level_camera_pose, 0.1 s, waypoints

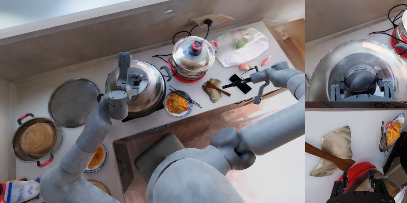R 456 801 362, -64 77 2, -71 -58 -40, 43. L -102 613 324, 3 65 76, 100 0 -5, 63. Camera 931, 0 95 31, 100 0 0
R614700340436577502429442460043 L474653331503565576600500495063

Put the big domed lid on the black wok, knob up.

R614700341436577502429442459044 L474661331504566575600500495022
